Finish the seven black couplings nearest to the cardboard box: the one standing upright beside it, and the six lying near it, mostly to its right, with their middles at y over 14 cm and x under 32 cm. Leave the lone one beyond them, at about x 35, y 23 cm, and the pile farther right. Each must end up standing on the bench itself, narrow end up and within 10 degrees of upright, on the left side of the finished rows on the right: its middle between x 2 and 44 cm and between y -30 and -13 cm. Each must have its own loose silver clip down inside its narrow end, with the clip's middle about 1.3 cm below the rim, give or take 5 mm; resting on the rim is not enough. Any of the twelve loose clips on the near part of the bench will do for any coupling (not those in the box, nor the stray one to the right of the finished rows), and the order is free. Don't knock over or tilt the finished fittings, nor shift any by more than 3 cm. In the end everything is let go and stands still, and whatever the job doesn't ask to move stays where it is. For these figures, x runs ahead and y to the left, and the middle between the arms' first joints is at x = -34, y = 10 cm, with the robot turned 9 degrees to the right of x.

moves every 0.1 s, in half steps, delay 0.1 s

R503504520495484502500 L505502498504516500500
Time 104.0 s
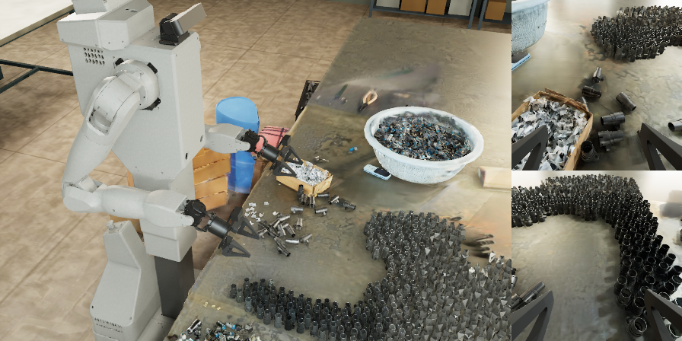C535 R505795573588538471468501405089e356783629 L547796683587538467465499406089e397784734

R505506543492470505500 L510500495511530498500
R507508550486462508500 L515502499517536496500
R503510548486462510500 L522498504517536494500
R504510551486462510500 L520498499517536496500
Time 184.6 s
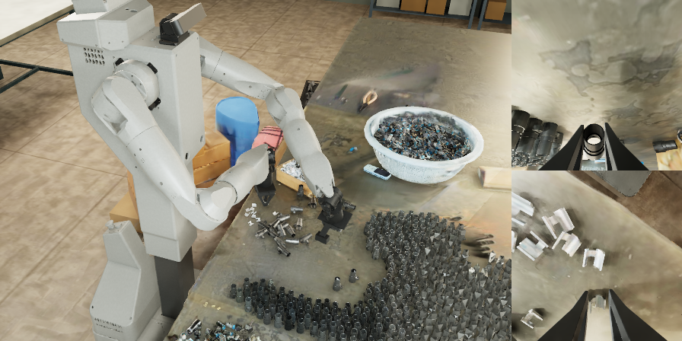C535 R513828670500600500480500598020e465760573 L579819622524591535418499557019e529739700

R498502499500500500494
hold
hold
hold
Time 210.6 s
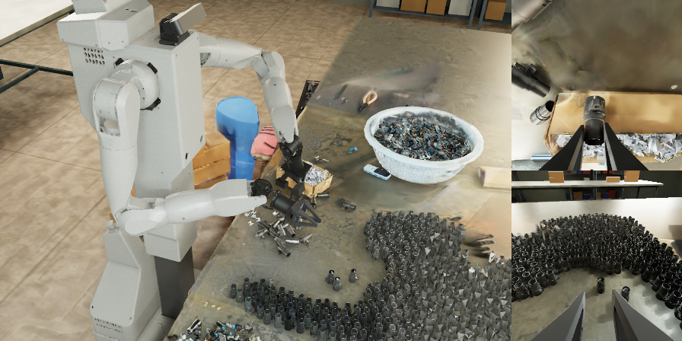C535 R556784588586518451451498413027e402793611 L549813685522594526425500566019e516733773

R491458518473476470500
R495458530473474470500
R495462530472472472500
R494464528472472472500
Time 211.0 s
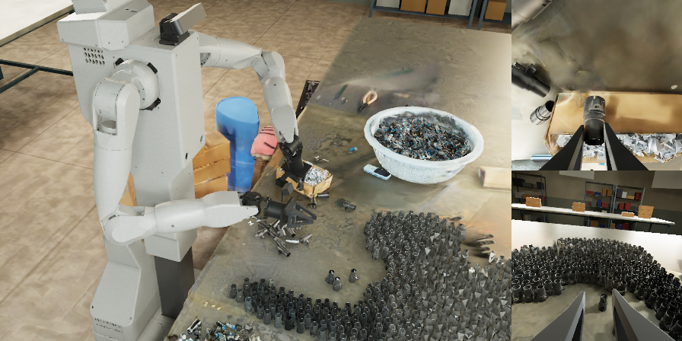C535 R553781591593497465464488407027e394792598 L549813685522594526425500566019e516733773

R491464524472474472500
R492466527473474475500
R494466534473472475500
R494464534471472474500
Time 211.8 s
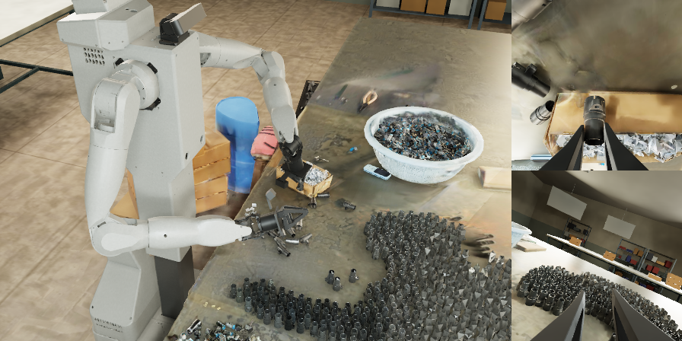C535 R548781601594466505490459409027e390786578 L549813685522594526425500566019e516733773

R492466533471470476500
R492466533471472476500e523488468
R493466536471472476500e526490471
R491466540471472476500
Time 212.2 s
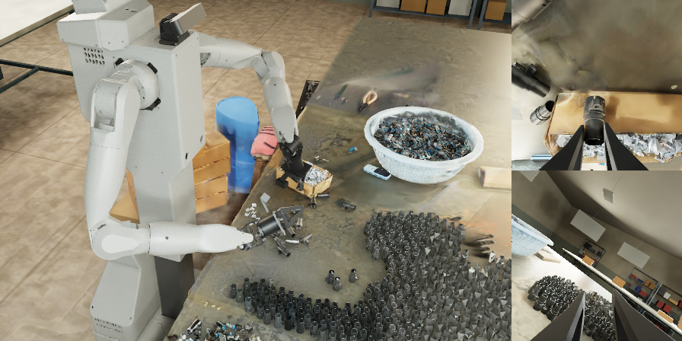C535 R545781606587460528500442418027e392783571 L549813685522594526425500566019e516733773

R491466540471470476500
R491468535468470477500
R492470533468472477500
R489468534470472478500
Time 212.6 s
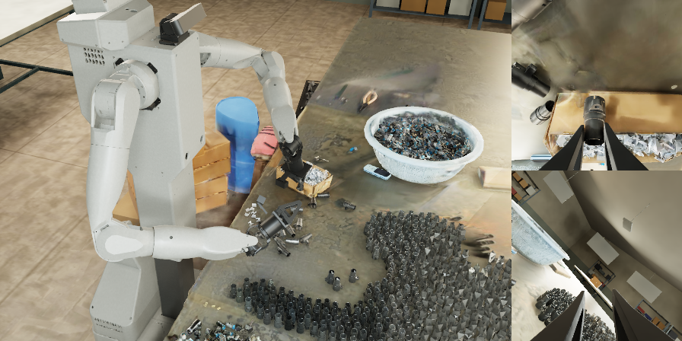C535 R543780612576459551505427432027e397781566 L549813685522594526425500566019e516733773

R488470538469472480500e540472451
R487472540467472479500e542466445
R488470532465472478500
R493466525467474479500
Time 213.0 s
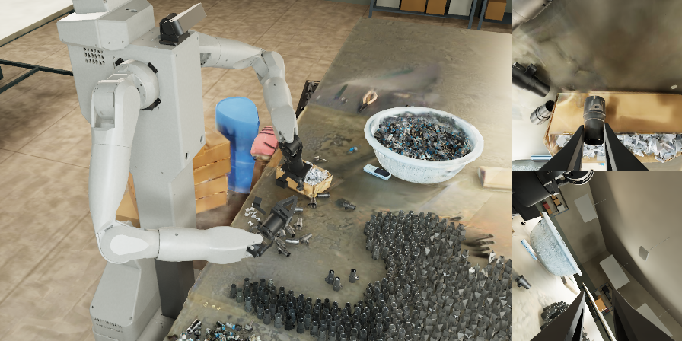C535 R539781619562465570507413451027e402776558 L549813685522594526425500566019e516733773

R489470534467472479500e546464453
R484476541467472481500e548458447
R486476537465472480500
R493468525465474478500
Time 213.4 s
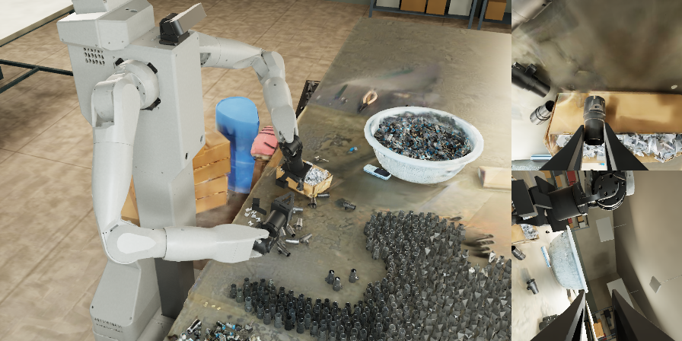C535 R537782624547478585504404472027e408770550 L549813685522594526425500566019e516733773

R488470532467474481500e550452453
R483476540466474483500e551444449
R481480540462472481500e551442449
R493470525463476480500
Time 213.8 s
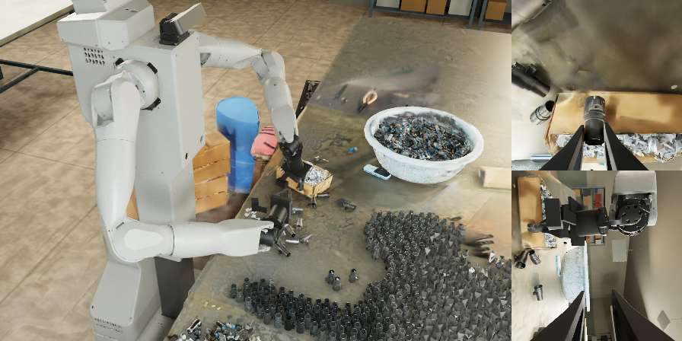C535 R533783630533494594498400494027e415764543 L549813685522594526425500566019e516733773

R495470526464478478500
R485478535465476480500e548450469
R478490541463474484500e551444466
R480494537460474483500e555442467
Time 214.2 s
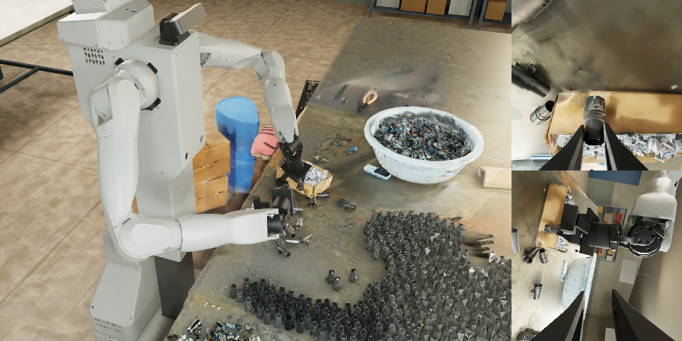C535 R532782634522512597487402515027e422756538 L549813685522594526425500566019e516733773

R492480527459476478500
R496472526462478477500
R488486532462478481500e552448481
R478498536463478484500e555444480
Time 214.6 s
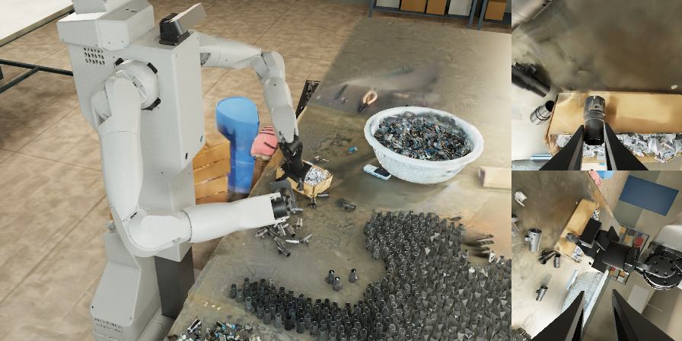C535 R531783637514535593473411537027e430748534 L549813685522594526425500566019e516733773

R481504533458476482500e558442483
R491490529457476477500
R499480525462478477500
R489492530465478480500e557450496
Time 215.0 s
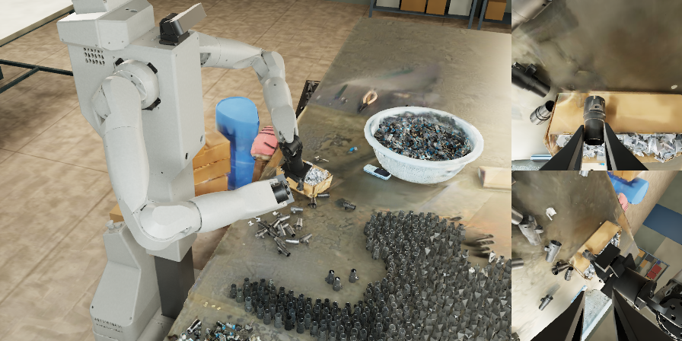C535 R528787641509557582460427555027e438741532 L549813685522594526425500566019e516733773

R480510529463478484500e561446497
R484514524458480482500e564444501
R498496523458480476500
R501488526462478475500
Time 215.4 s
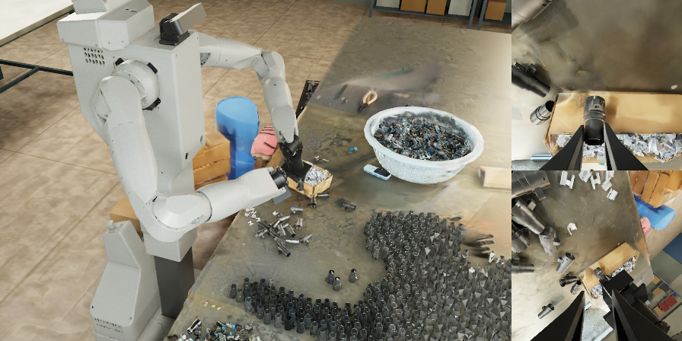C535 R525794645508574566449446567027e446734532 L549813685522594526425500566019e516733773

R492504522463478480500e558464516
R484518520461480483500e558464517
R487514517462480481500
R504498519464480478500
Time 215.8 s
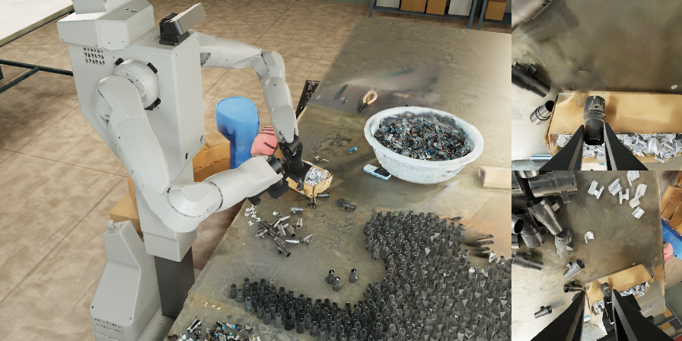C535 R524799647511588547437470572027e455730535 L549813685522594526425500566019e516733773

R496508518463480480500
R487516518462480481500
R484530526475484488500e541498533
R484544530484488492500e533508532
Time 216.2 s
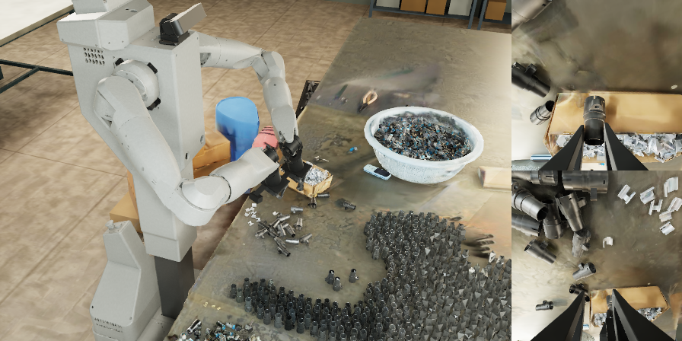C535 R524803649519594527429494570027e463729540 L549813685522594526425500566019e516733773

R493526519491490495500
R502520511496494494500
R499524508497496497500
R498526506494496498500
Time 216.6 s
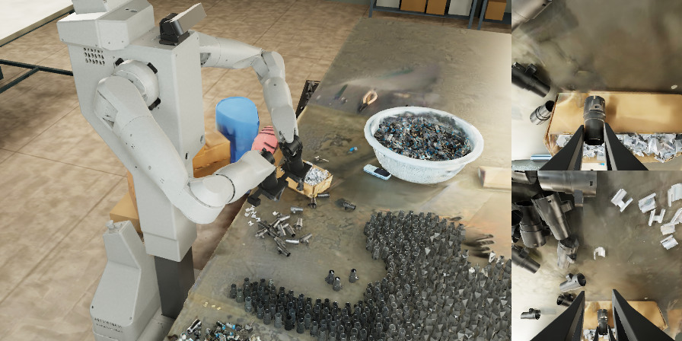C535 R523810652521595525427499568027e466731544 L549813685522594526425500566019e516733773

R488524508496494500500
R497514507497494497500e495520509
R500504504497494497500e492518505
R497508503496496499500
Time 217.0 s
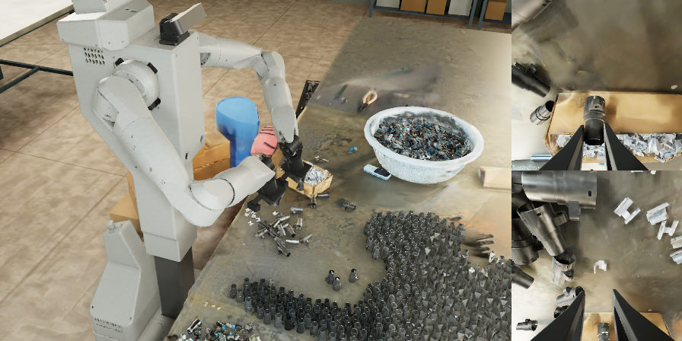C535 R523816653521595524427499568027e465735546 L549813685522594526425500566019e516733773

R490508503496494500500
R497506501496494499500
R499498502497494497500
R500498504497496497500
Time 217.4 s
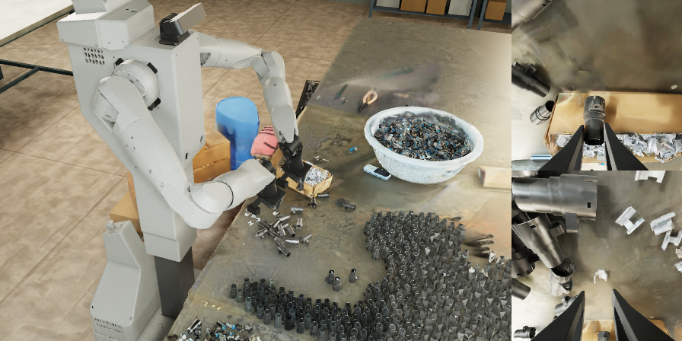C535 R523820652521595524427499568027e464737546 L549813685522594526425500566019e516733773

R498502506496496499500e496512505
R498506506496494499500e493516506
R494502504496494499500
R495494502496494499500
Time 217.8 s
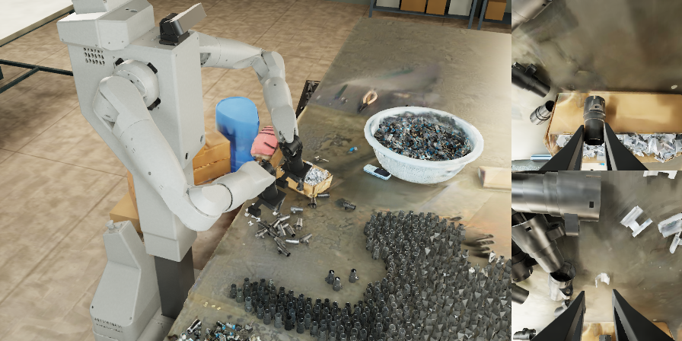C535 R523822653521595524427499568027e463740547 L549813685522594526425500566019e516733773

R497488501497494497500
R499488502497496497500
R501488503496496499500
R499488502496496499500
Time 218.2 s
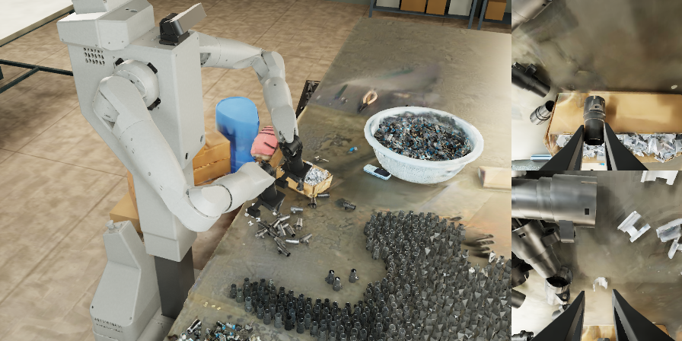C535 R523823652521595524427499568027e462740547 L549813685522594526425500566019e516733773

R499490502
R501492503
R502496501
R503496499
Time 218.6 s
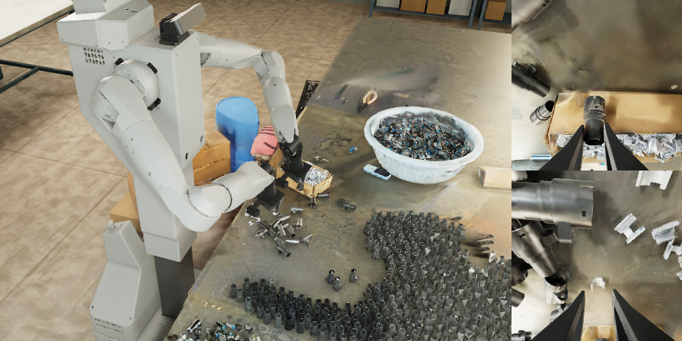C535 R522822653521595523426500567027e463740547 L549813685522594526425500566019e516733773

hold
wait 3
R499508502
R501516503500498500500
R501522503
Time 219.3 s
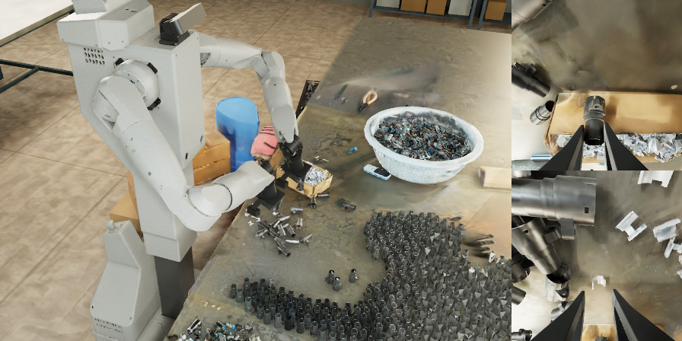C535 R522822653521595523426500567027e463740547 L549813685522594526425500566019e516733773

R499526502
R500524500
R499524502e488522508
R497518503e487522506
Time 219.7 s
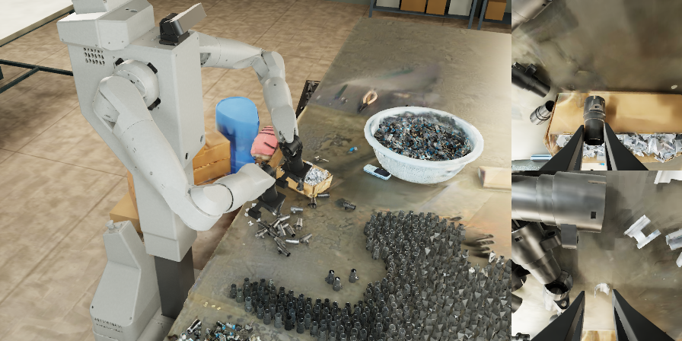C535 R523825653522595523425501566027e463741548 L549813685522594526425500566019e516733773

R491516501
R492510499499498502495
R498506499500500500495
R501504498500500500494
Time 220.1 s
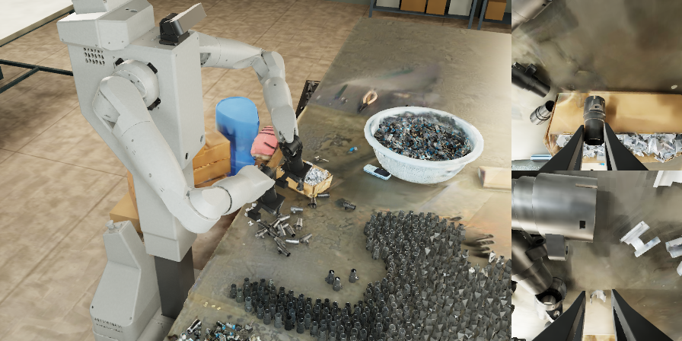C535 R523827654521595524425500566023e462743549 L549813685522594526425500566019e516733773

R498504499500500500494
R501502498500500500494
R500502500500500500495
hold
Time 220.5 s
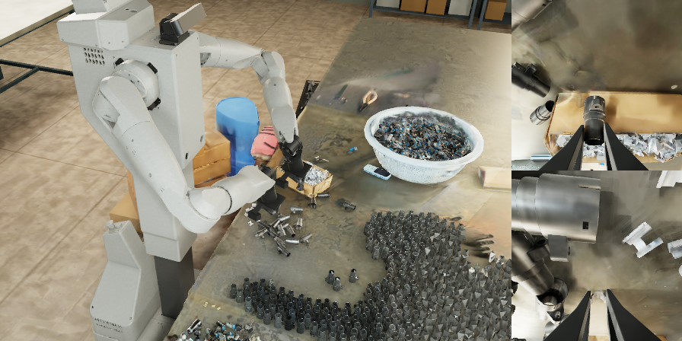C535 R523827653521595523425500566015e462743549 L549813685522594526425500566019e516733773

hold
hold
R498486499500500500495
R499470497500500500507
R498460499
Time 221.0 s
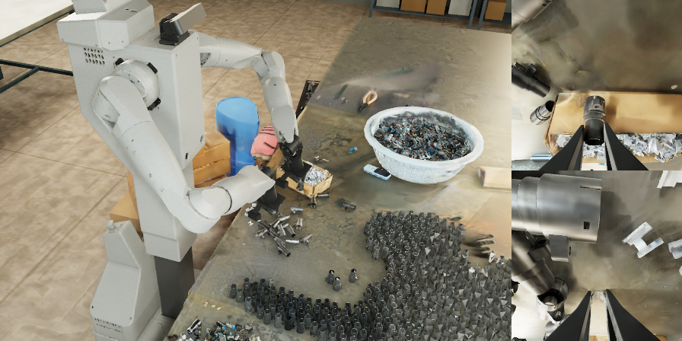C535 R522826653521595523425501566014e462743549 L549813685522594526425500566019e516733773

R501456503
R504470501
R500488500
R497498501
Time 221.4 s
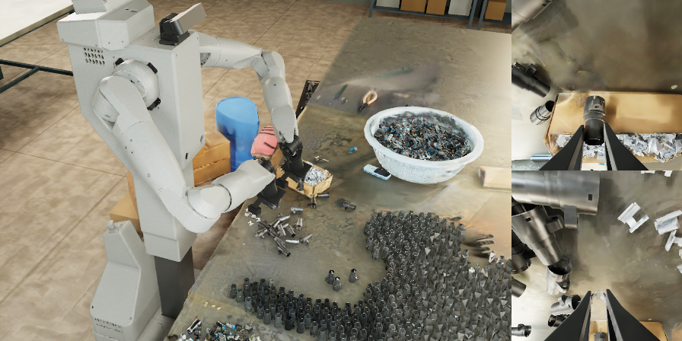C535 R523820653521595523425501566014e462741548 L549813685522594526425500566019e516733773

hold
R497496501
R497496501
hold
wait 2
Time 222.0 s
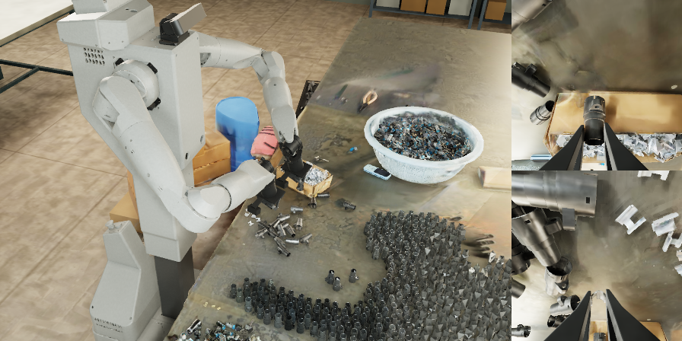C535 R522820653521595523425500566015e462741547 L549813685522594526425500566019e516733773

hold
R501484496510506508500
R503470493522510515500
R508462484530514516500
R508466478530516516500
R507468477530518518500
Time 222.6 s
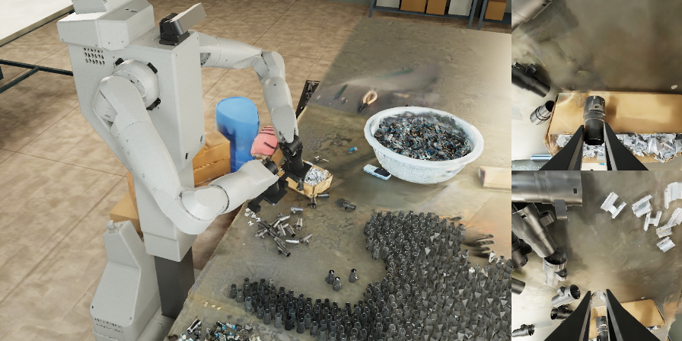C535 R522814653513592538430482569015e458739543 L549813685522594526425500566019e516733773

R507466481530518518500e473482469
R508468479530516518500e473482470
R505472476530516518500
R509470471530518516500
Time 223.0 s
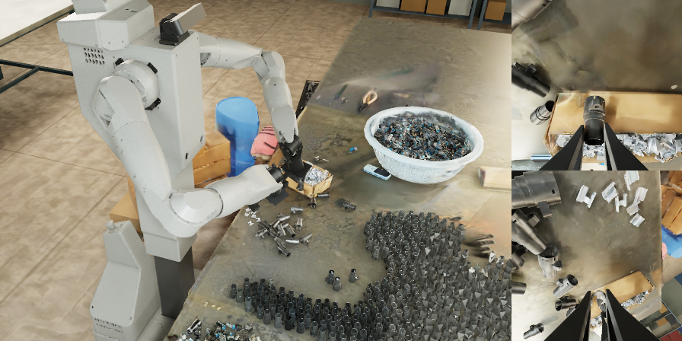C535 R522806651506583556441458569015e453736537 L549813685522594526425500566019e516733773

R505472470530520516500
R496484466530520518500
R492488465532518518500
R493490461530518518500 L500482478501506498500e516488485
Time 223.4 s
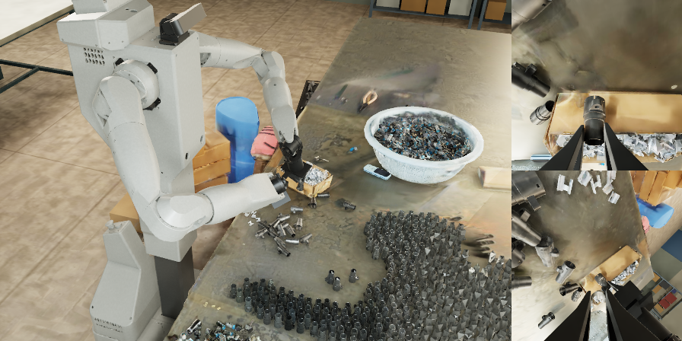C535 R523799646505569572455437563015e445736532 L549813685522594526425500566019e516733773

R497490458530520516500 L503464458501514498500e527484474
R495494462527520514500 L510448433500522496500
R492500465523518513500e464496482 L511448421496528494500
R492502471519514512500e471494485 L503460429497526497500
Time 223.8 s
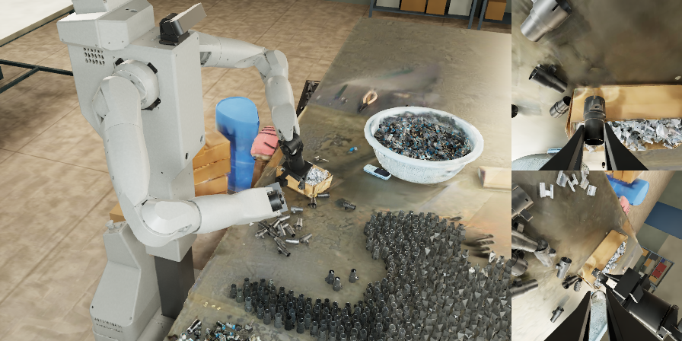C535 R522796639509553584470421553015e436736528 L550806678526594524432500573019e520731769

R495500473520512510500 L501474430498526499500
R500496472520514510500 L502482426499528497500
R498498471520516510500 L502486422499528497500
R490506470519514512500 L503490420499528497500
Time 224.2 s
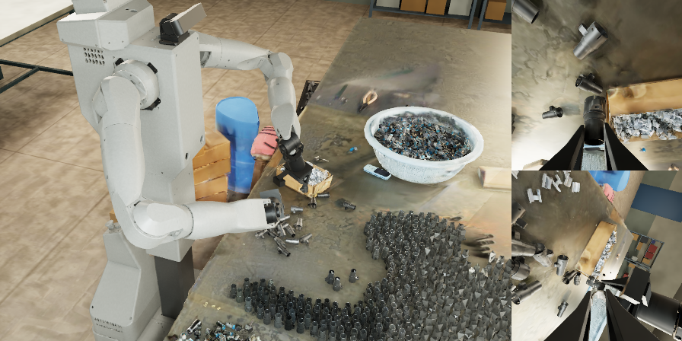C535 R522794634513541590480412543015e431735526 L551801664531593518446502584019e525731761

R490506470521516512500 L503494418499528497500
R492506469519516512500 L504496420499526497500
R494504470520516510500 L501498419499528497500
R492506469520516510500 L503500418499528497500
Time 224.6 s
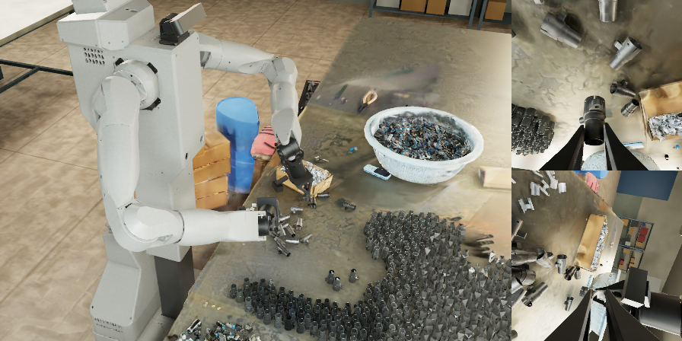C535 R520794629519529594491405531015e424736524 L552799650535593511463503593019e529732751

R492506471517516511500 L502500422499528497500
R490506470517514511500 L501500419498528499500
R492504469520516510500 L501500419500528500500
R494506470520516510500 L503500420501526498500
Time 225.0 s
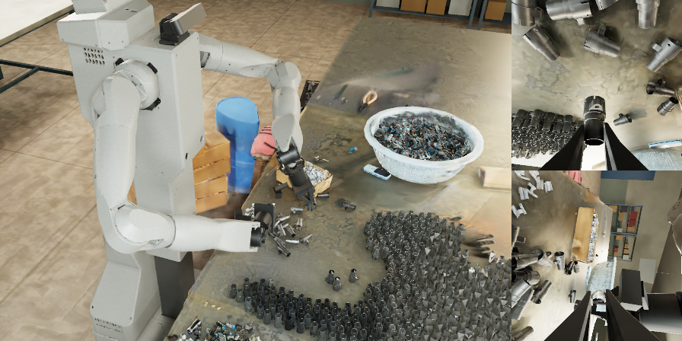C535 R518793624527517595500402518015e419737524 L553800636538592504481504598019e531732741

R490508470517516511500 L501498419501526498500
R490508470517516511500 L500500416500528500500e500516442
R492506469519516512500 L501500419500528500500e498520444
R492506471519518512500 L501502419498526499500
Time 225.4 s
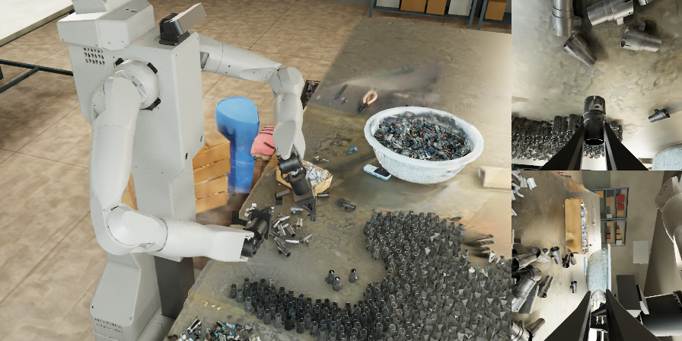C535 R517793619536507593508400504015e413737523 L555799621539592497500503600019e533733730

R490506470517518511500 L496506419500528500500
R488506470517516511500 L496504421502528501500
R490506470517516511500 L499498418502526501500e495510438
R492504471517518511500 L502494415500526500500e492512437
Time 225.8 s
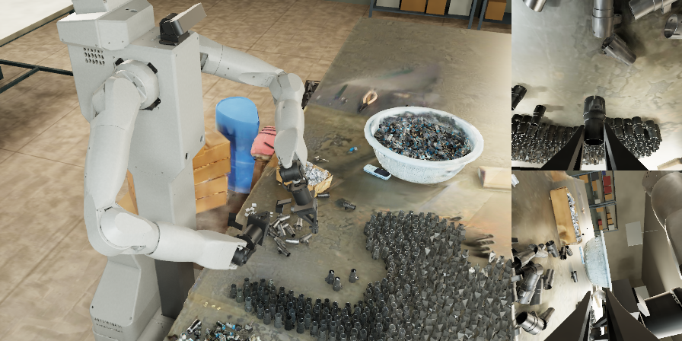C535 R516793613546498589516402489015e408737522 L555801607537592491519502598019e533734719

R492506471517518511500 L500500416499526502500
R487506472517516511500 L494508419501528503500
R487506472517516511500 L496514421502528501500
R489504472517518511500 L498510420502526501500
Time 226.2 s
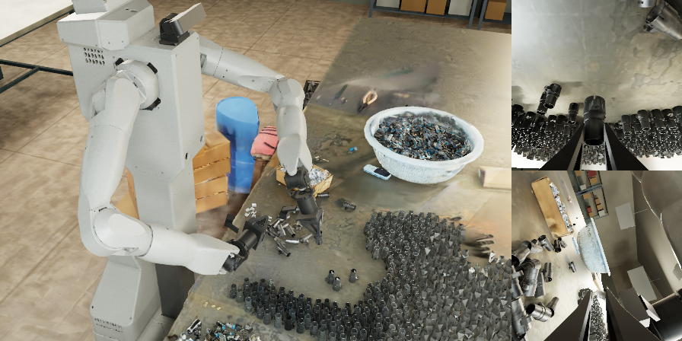C535 R515793607557491582521405475015e404737522 L557800591534593484536502593019e532735707

R490504470517518513500 L501510419502526501500e484508430
R489504472517518513500 L501516419502528501500e477512429
R489502472515518510500 L496522421501526503500
R488504470517520513500 L489544432503526503500
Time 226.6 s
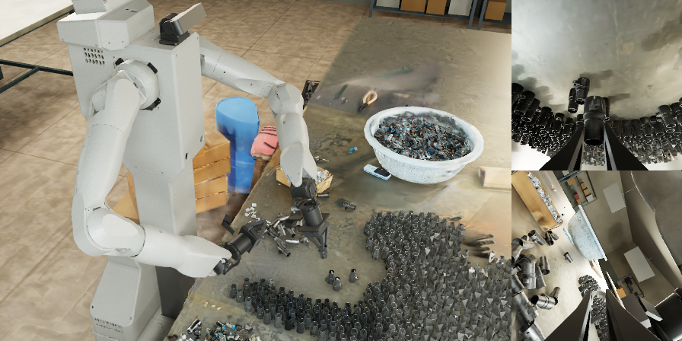C535 R514793601567486573524411461015e399736522 L559802576531593479553502585019e530735695

R486504465520520514500 L494552438504526501500
R487504472515516512500e466502504 L496540454504520501500
R486506469517518513500e463502503 L495538462502512501500e474518456
R482508463521524517500 L496542464502510501500e469522456
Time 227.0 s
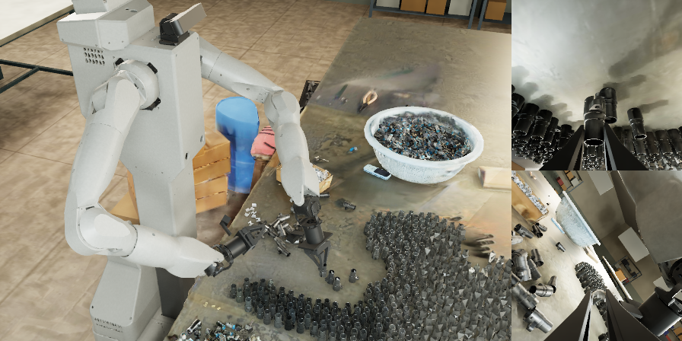C535 R513792594577483561524419447015e394735521 L559811567527593476566500575019e526736684

R476516461522526521500 L496546477
R480510458522526521500 L485548490
R487502455520526520500 L482530496
R490502453520526520500 L490520503
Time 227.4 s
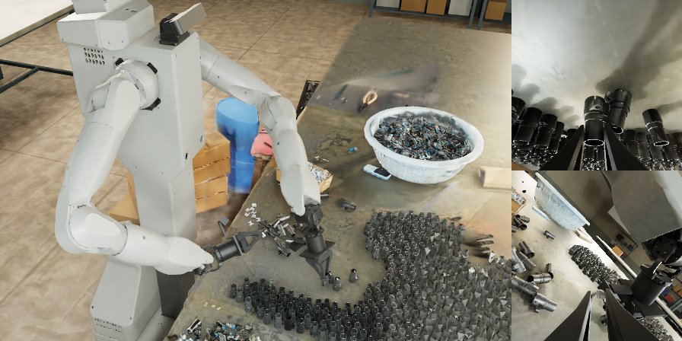C535 R510793586589486544524432430015e388733521 L559817562526593475569500573019e523738678

R497504452520526520500 L496508500499500502514
R501506453519526522500e475488499 L496504499499500502513
R516502463519524522500e482496502 L496502499499500502509e493512502
R521506472519524522500 Le493512502
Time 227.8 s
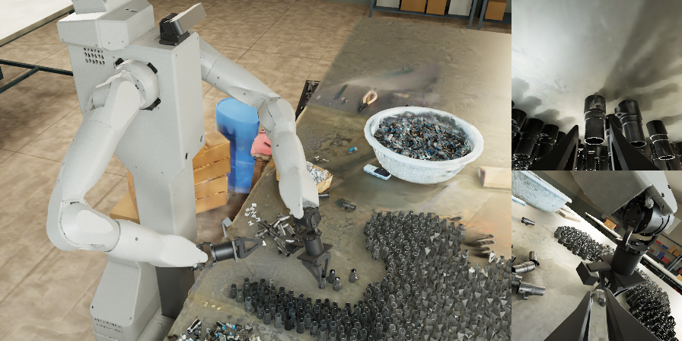C535 R511793576597494524518447417015e384730520 L558819562525594476569500573030e522739678

R530514490518524526500 L493478506501498503500
R542504501519524524500 L488458515504496506500
R546496515518520520500 L490454537504492512500
R545492517517516517500 L500462558505486515500
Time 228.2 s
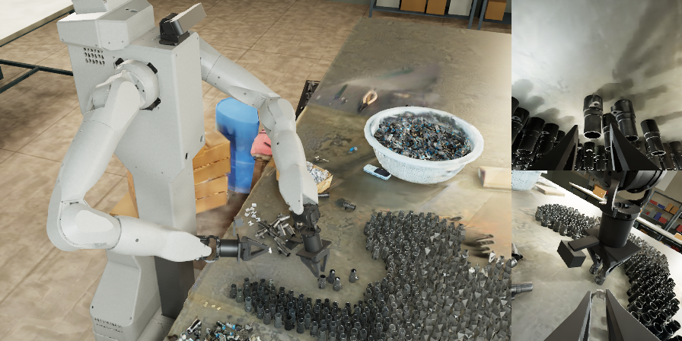C535 R517796572599510507510461408015e385731520 L556815565523595479567501574030e523740681

R535496515513514516500 L507476567506486513500
R533498515511514515500 L508492574506488513500e527486557
R533500515511514515500 L505500577508488514500e527484559
R536498518511514515500 L504498579508486514500
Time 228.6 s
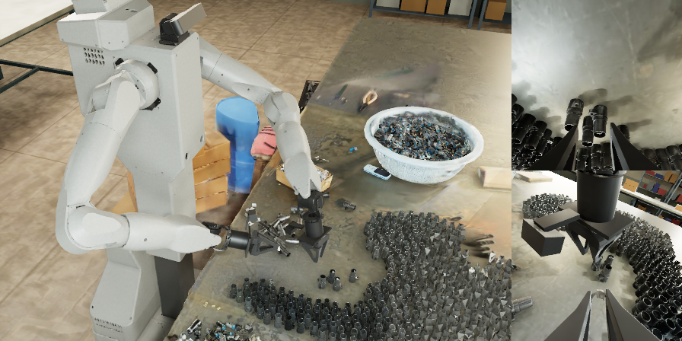C535 R524796574597522497504472404014e390735521 L555811577514598484560504580030e527739691

R536496518511514515500 L511490573506484513500
R539496517513512518500 L506494575505486515500
R539498517513512518500e527536519 L505502577507486515500
R540496513513512518500e528538521 L503504578507486515500e514492559
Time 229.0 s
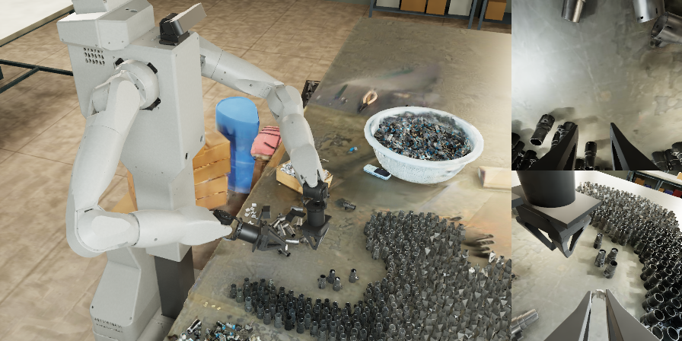C535 R531796576593535490497480402014e396740524 L555810592505599491552505586030e530737701

R535504515513512518500 L502506580507486515500e512490558
R526520523513510522500 L503500578508488514500
R534512511512512519500 L509498578508486514500
R544502502513512518500 L508496574505486515500
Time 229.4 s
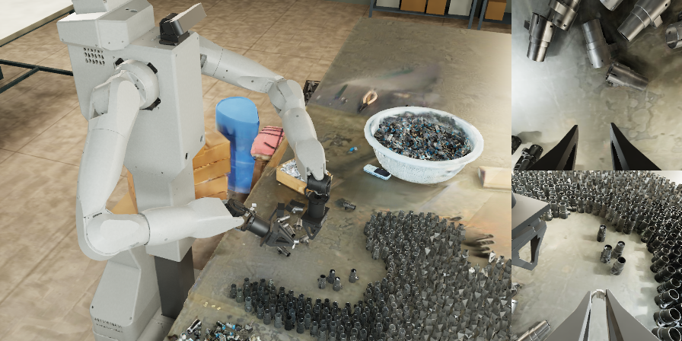C535 R536797579586549486491489401014e402746527 L554812607494600497543505590030e532737712

R544500495511512517500 L506498575505488515500
R532512489512510519500e528526521 L505500577508488514500
R523520479513510522500e519522518 L503502578508488514500
R515526471513510522500 L501504575507488515500
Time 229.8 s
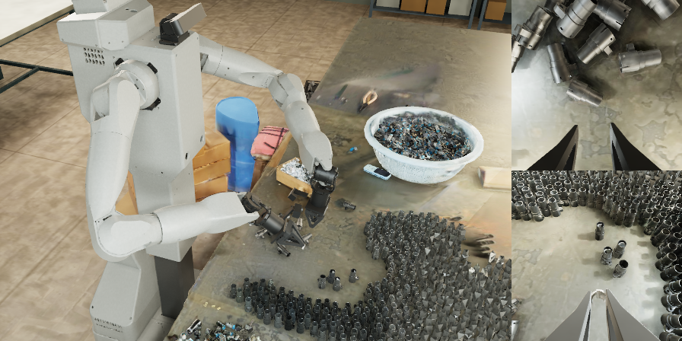C535 R545797577578560485484496401014e409749530 L554812622484599501534505594030e532735723

R509538476509506521500 L501502577507488515500
R518526475506504513500 L504502579507488515500
R524516475505504508500 L503500576506488513500
R524510481502502505500 L503504576506488513500
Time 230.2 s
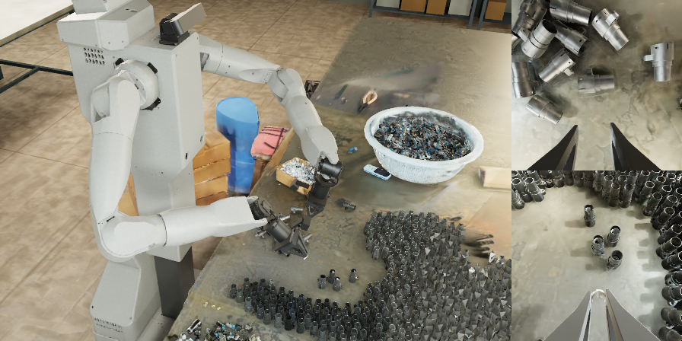C535 R546804572569571486480500402014e412751532 L554812636473596504526503597030e532734733

R521512484 L500504575507490515500e499482549
R516512491e507514511 L501506566506492513500e500482540
R514512492e504514512 L503506555505494508500
R510510495 L507500539502494505500
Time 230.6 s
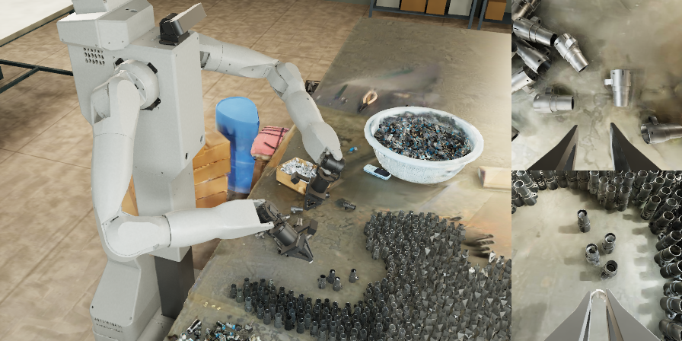C535 R551804569569571486479501402014e415752533 L552815650462592507518500598030e531732741

R503516497 L501502530502494507500
R503512497 L500504528502496505500
R503508497 L502502518
R505508498 L501508509
